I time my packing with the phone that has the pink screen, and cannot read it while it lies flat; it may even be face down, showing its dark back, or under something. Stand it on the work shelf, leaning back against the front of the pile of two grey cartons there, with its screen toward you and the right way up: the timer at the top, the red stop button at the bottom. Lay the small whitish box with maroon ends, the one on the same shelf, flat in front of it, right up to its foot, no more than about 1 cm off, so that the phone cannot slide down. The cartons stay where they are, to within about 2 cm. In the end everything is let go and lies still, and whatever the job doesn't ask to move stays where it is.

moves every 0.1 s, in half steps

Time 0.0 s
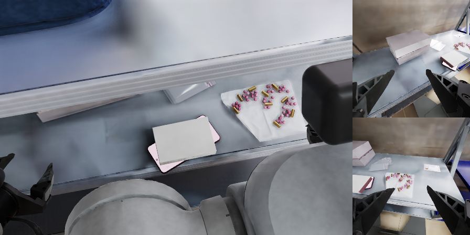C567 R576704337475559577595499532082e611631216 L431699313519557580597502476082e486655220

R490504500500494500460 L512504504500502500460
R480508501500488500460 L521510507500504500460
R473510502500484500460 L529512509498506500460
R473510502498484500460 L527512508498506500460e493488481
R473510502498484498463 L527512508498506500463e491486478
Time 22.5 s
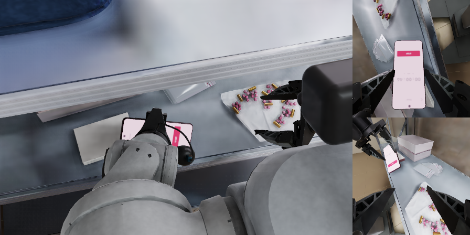C567 R543710341422557524529500596082e631649258 L489716331500586551482550415074e453647228

L478476513507522530490
L475478514507522530490
L475478514505522531490
L475480514506520527490
L477480517506520525490
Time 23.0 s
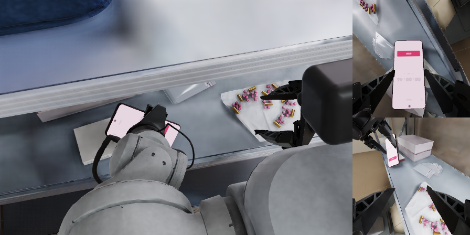C567 R543710341422557524529500596082e631649258 L483712333488582556454545423074e447644232

L482486511505514519490
L482484511505514519490
L480484511505516521490
L482486511503514519490
L480488513503514517490
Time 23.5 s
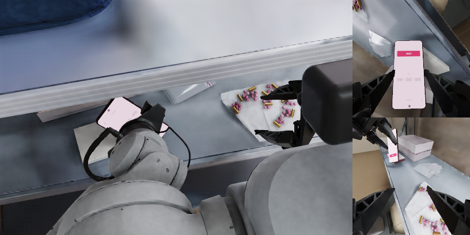C567 R543710341422557524529500596082e631649258 L478709335482578560439539431074e443641234

L477486515505516519490
L475486514505516519490
L477490515505516519490
L475490516505516519490e489490502
L475492516503516519490
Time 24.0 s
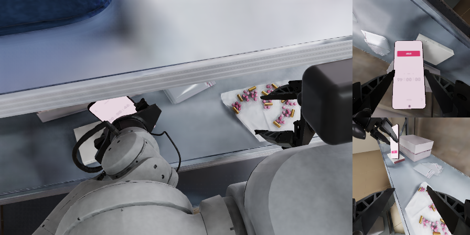C567 R543710341422557524529500596082e631649258 L472706339479572566423529443074e439638236

L480494511502508511490
L480496513502508511490
L479496519502512512490
L474496522503514517490
L477494519504512515490
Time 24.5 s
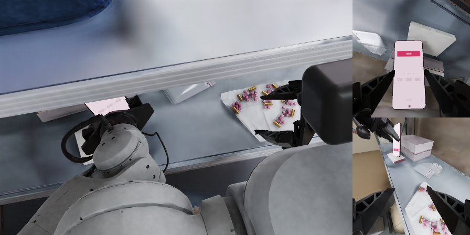C567 R543710341422557524529500596082e631649258 L467706342477569569415521452074e437635237

L479498517500510512490
L478500521500510510490
L478500523502510511490
L479500519502510512490
L483500518500508510490
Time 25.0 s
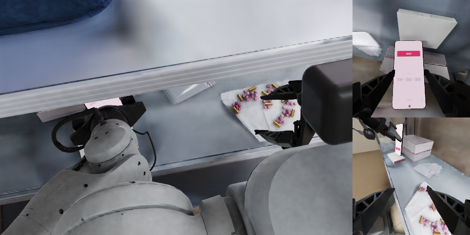C567 R543710341422557524529500596082e631649258 L462707346477566571410512459074e435634239

L486498514501506506490
L488498514501506506490
L488500514499504506490
L490500515499504506490
L492500515501504504490
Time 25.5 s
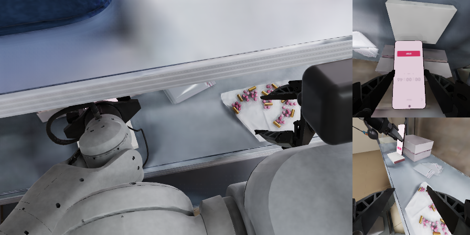C567 R543710341422557524529500596082e631649258 L460707349477566572407508463074e435633241

L492502513501504504490
L492500511
L494500511499502504490
L494500511499504504490
L494500511
